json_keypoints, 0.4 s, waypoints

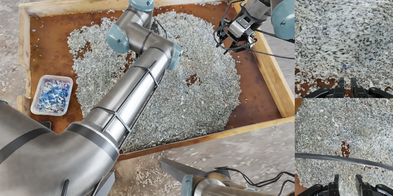R 548 -389 250, 0 0 -100, 87 48 0, 34. L 658 -78 82, 0 0 -100, -100 -1 0, 16. Camera 252 19 730, 28 -14 -95, -20 -98 9
{"right": {"points": [547.2, -389.4, 369.7, 523.9, -402.5, 249.6, 571.5, -376.1, 249.8]}, "left": {"points": [658.1, -78.6, 201.8, 640.6, -78.2, 81.8, 676.1, -77.8, 81.8]}}

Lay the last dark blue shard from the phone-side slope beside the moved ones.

{"right": {"points": [547.3, -389.5, 369.9, 524.0, -402.6, 249.8, 571.5, -376.3, 250.0]}, "left": {"points": [662.8, -95.3, 163.9, 645.2, -95.5, 43.8, 680.8, -94.1, 43.9]}}
